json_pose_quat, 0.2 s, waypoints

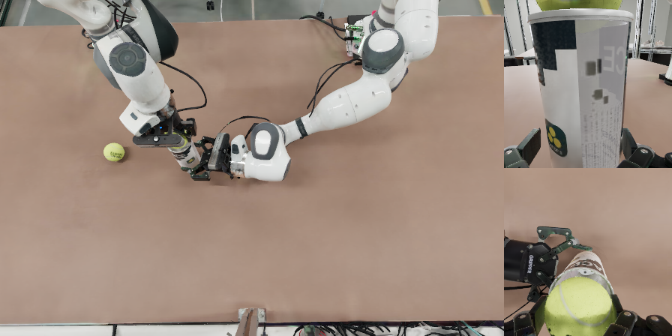R 478 -204 224, 0 0 -100, 1 -100 0, 68. L 481 -208 94, -21 -96 -19, -98 21 1, 85. Camera 864 34 1031, -34 -2 -94, 1 100 -2
{"right": {"position": [0.478, -0.204, 0.224], "rotation": [0.001, -1.000, -0.007, 0.000], "gripper": 0.068}, "left": {"position": [0.481, -0.208, 0.094], "rotation": [0.497, 0.486, -0.599, 0.398], "gripper": 0.085}}

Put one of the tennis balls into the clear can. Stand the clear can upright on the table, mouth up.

{"right": {"position": [0.476, -0.206, 0.225], "rotation": [0.000, -1.000, -0.008, 0.000], "gripper": 0.028}, "left": {"rotation": [0.496, 0.486, -0.600, 0.398]}}
